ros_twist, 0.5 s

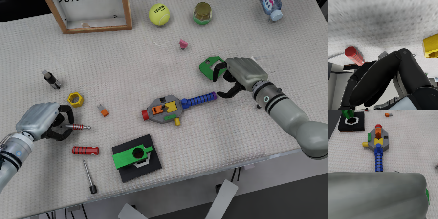R 424 -156 59, 0 73 -69, 100 3 2, 32, tips -17 95 112, -33 122 134, -29 87 77, -41 86 60, -60 81 54. L 405 263 34, -21 -69 -69, 95 -30 1, 12, tips 14 97 106, 40 109 135, 36 84 80, 49 85 63, 64 81 53. Camera 154 62 770, 31 -8 -95, -22 -98 0

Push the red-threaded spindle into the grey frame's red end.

right_twist: {linear: {x: -0.013, y: 0.075, z: 0.004}, angular: {x: -0.30, y: 0.01, z: 0.02}}
right_gripper: {position: 0.044}
right_thumb: {thumb_x: -0.001, thumb_y: -0.002, thumb_z: 0.002}
right_index: {index_x: 0.000, index_y: 0.005, index_z: 0.001}
right_middle: {middle_x: 0.000, middle_y: 0.000, middle_z: 0.000}
right_ring: {ring_x: 0.000, ring_y: 0.000, ring_z: 0.000}
right_little: {little_x: 0.000, little_y: 0.000, little_z: 0.000}
left_twist: {linear: {x: -0.009, y: -0.083, z: -0.003}, angular: {x: 0.05, y: 0.10, z: 0.32}}
left_gripper: {position: 0.000}
left_thumb: {thumb_x: 0.000, thumb_y: 0.000, thumb_z: 0.000}
left_index: {index_x: 0.000, index_y: 0.000, index_z: 0.000}
left_middle: {middle_x: 0.000, middle_y: 0.000, middle_z: 0.000}
left_ring: {ring_x: 0.000, ring_y: 0.000, ring_z: 0.000}
left_little: {little_x: 0.000, little_y: 0.000, little_z: 0.000}
